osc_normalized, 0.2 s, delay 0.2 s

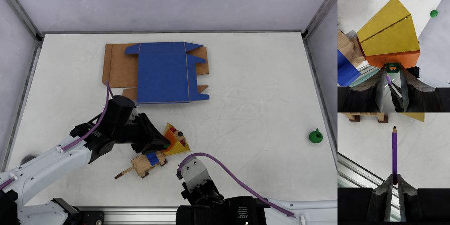R 86 -67 133, 64 35 -69, 54 -84 8, 7. L 217 21 132, 23 -71 -67, 38 -57 73, 21. Camera -25 -3 869, 42 1 -91, 0 -100 -1

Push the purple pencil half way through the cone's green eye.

[0.030, 0.011, -0.009, -0.002, 0.003, 0.003, 1.00, 0.000, 0.000, 0.000, 0.000, 0.000, 0.000, 0.68]
